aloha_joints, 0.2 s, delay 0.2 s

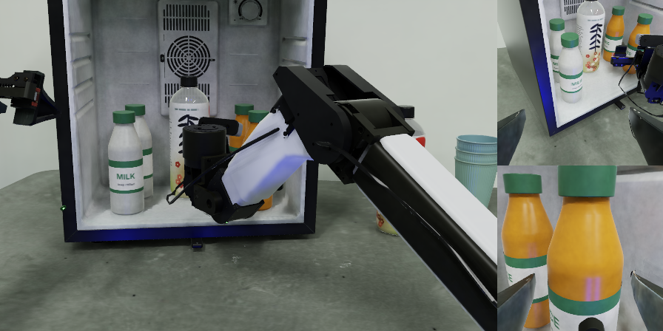R joints 45 147 105 46 62 -1, 548 20 129, 95 -30 0, -30 -95 -1, 78. L joints 5 33 39 -27 19 8, 263 271 252, 90 -23 -38, -24 -97 0, 87. Camera -339 -108 346, 96 15 -25, 16 -99 0
[0.095, 0.578, 0.680, -0.474, 0.325, 0.133, 0.99, 0.791, 2.570, 1.826, 0.796, 1.080, -0.010, 0.88]

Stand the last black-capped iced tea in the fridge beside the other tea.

[0.095, 0.578, 0.680, -0.474, 0.325, 0.133, 1.00, 0.832, 2.523, 1.748, 0.830, 1.126, -0.008, 0.88]
